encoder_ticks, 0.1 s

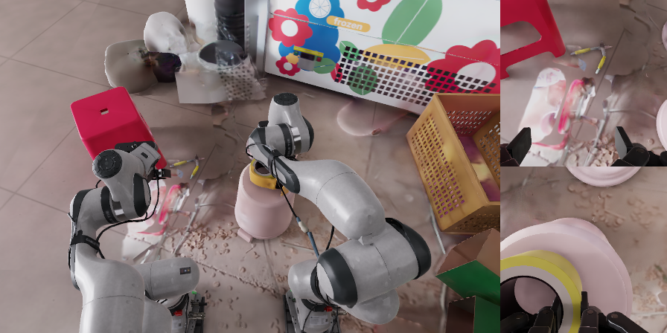R joints 7 -22 10 -135 4 111 9, 405 -126 347, -2 0 -100, 9 -100 0, 23. L joints 9 -63 3 -163 -2 126 7, 343 317 392, 44 1 -90, 6 -100 2, 89. Camera -186 2 1274, 54 -3 -84, -3 -100 2
2133,1795,2160,517,2094,3315,2150,23,2151,1336,2081,193,2022,3478,2132,89

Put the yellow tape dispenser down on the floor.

2121,1796,2135,578,2083,3262,2136,0,2149,1510,2040,303,1954,3376,1998,89
